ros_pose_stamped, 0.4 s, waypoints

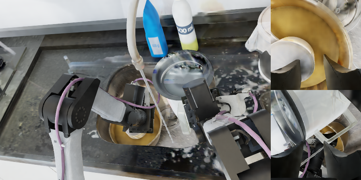R 368 -9 69, 72 26 -64, -60 -22 -77, 41. L 375 175 -112, 47 2 -88, 3 -100 -1, 39. Camera -124 -194 847, 53 36 -77, 21 -93 -29
right_pose: {position: {x: 0.3683, y: -0.0087, z: 0.0694}, orientation: {x: -0.741, y: 0.520, z: -0.245, w: 0.347}}
right_gripper: {position: 0.0412}
left_pose: {position: {x: 0.3747, y: 0.1751, z: -0.1125}, orientation: {x: -0.971, y: -0.012, z: -0.240, w: 0.007}}
left_gripper: {position: 0.0388}

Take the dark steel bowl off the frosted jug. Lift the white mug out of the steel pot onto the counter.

right_pose: {position: {x: 0.3781, y: -0.0068, z: 0.0800}, orientation: {x: -0.733, y: 0.522, z: -0.249, w: 0.357}}
right_gripper: {position: 0.0399}
left_pose: {position: {x: 0.3880, y: 0.1741, z: -0.1056}, orientation: {x: -0.968, y: -0.015, z: -0.251, w: 0.005}}
left_gripper: {position: 0.0000}
